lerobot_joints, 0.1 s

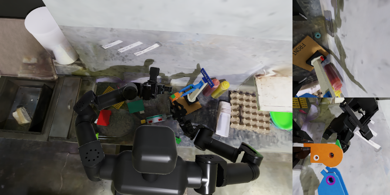R joints -17 -68 71 -124 -39 -24 -32, 402 -118 256, 86 51 -1, 51 -86 -1, 8. L joints -59 32 -70 -104 121 24 50, 498 -71 265, 49 -55 -68, -32 -84 45, 107. Camera 37 29 1284, 34 2 -94, 8 -100 1
{"right_j1.pos": -17.1, "right_j2.pos": -67.7, "right_j3.pos": 71.3, "right_j4.pos": -124.3, "right_j5.pos": -38.6, "right_j6.pos": -24.3, "right_j7.pos": -32.3, "right_grip.pos": 7, "left_j1.pos": -59.4, "left_j2.pos": 31.7, "left_j3.pos": -70.5, "left_j4.pos": -103.8, "left_j5.pos": 120.8, "left_j6.pos": 24.2, "left_j7.pos": 49.9, "left_grip.pos": 100}

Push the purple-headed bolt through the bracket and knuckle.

{"right_j1.pos": -17.1, "right_j2.pos": -67.7, "right_j3.pos": 71.3, "right_j4.pos": -124.3, "right_j5.pos": -38.6, "right_j6.pos": -24.3, "right_j7.pos": -32.3, "right_grip.pos": 0, "left_j1.pos": -59.5, "left_j2.pos": 32.8, "left_j3.pos": -72.7, "left_j4.pos": -103.2, "left_j5.pos": 121.9, "left_j6.pos": 22.7, "left_j7.pos": 51.7, "left_grip.pos": 100}
